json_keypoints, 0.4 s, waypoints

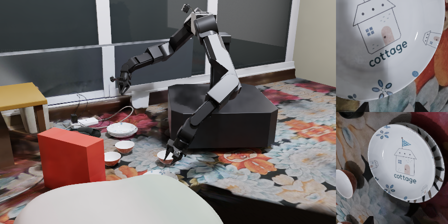R 613 -145 239, 21 55 -81, -28 -76 -59, 27. L 332 588 118, 50 -7 -87, 85 -15 50, 34. Base. Camera 389 2023 890, -4 -94 -34, -100 4 0
{"right": {"points": [588.2, -210.8, 336.4, 619.8, -126.7, 253.4, 606.8, -162.6, 225.5]}, "left": {"points": [272.5, 595.6, 221.7, 355.0, 583.5, 131.3, 309.3, 591.6, 104.5]}, "base": [0.0, 0.0, 0.000]}

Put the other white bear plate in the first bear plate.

{"right": {"points": [574.0, -237.1, 336.4, 609.3, -153.6, 254.1, 594.6, -189.8, 225.4]}, "left": {"points": [271.9, 595.9, 221.3, 354.8, 583.7, 131.1, 308.1, 592.0, 103.7]}, "base": [6.0, 1.9, 0.038]}
